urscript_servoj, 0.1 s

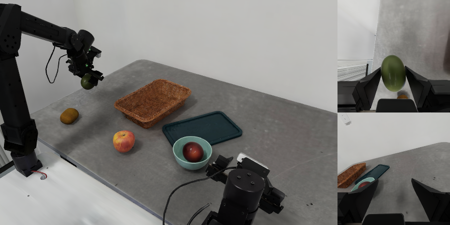R joints -3 1 0 -12 -11 14, 240 -287 125, 96 12 -26, 5 -96 -26, 87. L joints 15 97 68 -32 -8 15, 388 437 103, 39 28 -88, 8 -96 -27, 58. Camera -199 -345 585, 68 45 -58, 54 -84 -1
servoj([-0.0444, 0.0149, 0.0009, -0.2080, -0.1919, 0.2374]) # right
rq_move(0) # right
servoj([0.2537, 1.6853, 1.1829, -0.5596, -0.1376, 0.2580]) # left
rq_move(85) # left

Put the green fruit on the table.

servoj([0.3398, 1.6677, 1.1169, -0.4994, -0.1300, 0.2745]) # left
rq_move(105) # left
